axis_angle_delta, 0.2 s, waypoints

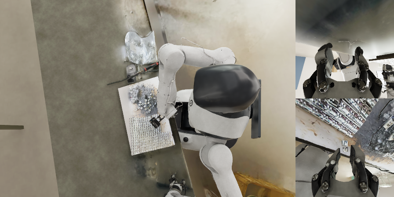R 242 25 45, 1 0 -100, 76 -65 1, 25. L 102 456 30, -20 -37 -91, 88 -47 0, 53. Camera 326 157 1356, 3 -16 -99, -99 -12 -1

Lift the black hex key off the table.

right position: -0.2 0.0 0.9; rotation: 0.41 0.84 -0.35 0.6; gripper: 2.6
left position: 0.1 0.0 -0.8; rotation: 0.23 -0.66 -0.71 0.2; gripper: 5.2
